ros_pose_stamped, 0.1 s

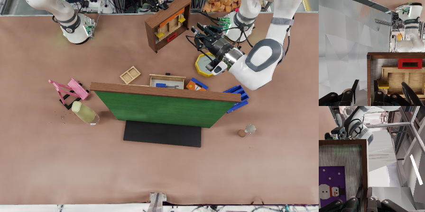R 283 40 495, 77 63 1, 2 -4 100, 9. L 296 176 405, -77 -63 -1, 63 -77 -3, 26. Camera 870 30 1042, -34 -1 -94, 0 100 -2
right_pose: {position: {x: 0.2829, y: 0.0399, z: 0.4952}, orientation: {x: 0.314, y: 0.628, z: 0.649, w: 0.292}}
right_gripper: {position: 0.0089}
left_pose: {position: {x: 0.2963, y: 0.1756, z: 0.4050}, orientation: {x: 0.666, y: 0.250, z: -0.666, w: 0.225}}
left_gripper: {position: 0.0256}

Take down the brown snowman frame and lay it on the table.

right_pose: {position: {x: 0.2836, y: 0.0412, z: 0.4973}, orientation: {x: 0.313, y: 0.627, z: 0.650, w: 0.294}}
right_gripper: {position: 0.0000}
left_pose: {position: {x: 0.2980, y: 0.1751, z: 0.4032}, orientation: {x: 0.666, y: 0.253, z: -0.665, w: 0.223}}
left_gripper: {position: 0.0259}
